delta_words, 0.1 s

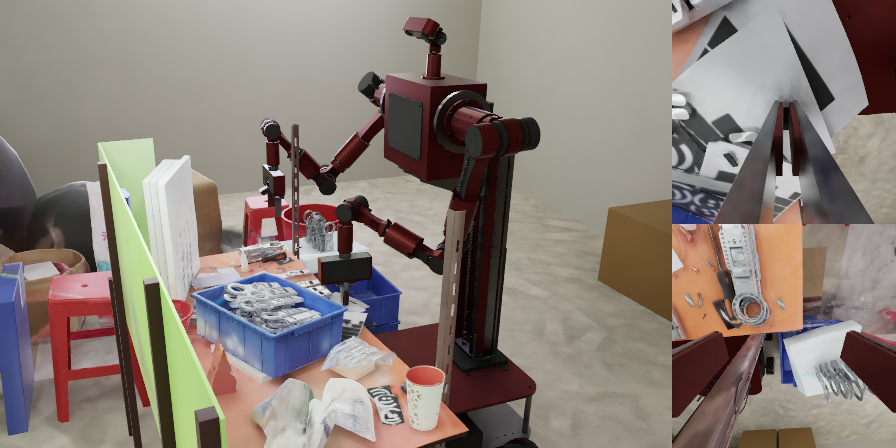R -225 751 2230, 0 100 2, -34 -2 94, 92. L 27 901 1780, 0 100 -1, 96 0 27, 4. Camera 917, 0 34 94, 100 0 0

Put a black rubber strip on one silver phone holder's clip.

R right 0 L right 1 up 11 near 1 tipaway 0 close 4
